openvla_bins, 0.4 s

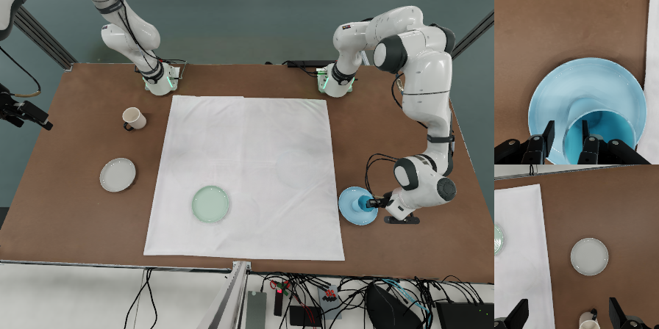R -623 -112 623, 0 43 90, -99 -11 5, 89. L 577 190 972, -10 33 94, -100 -5 -9, 35. Camera 1068, -2 -33 -94

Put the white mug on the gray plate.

128 128 128 128 128 128 255 132 116 91 129 128 128 222
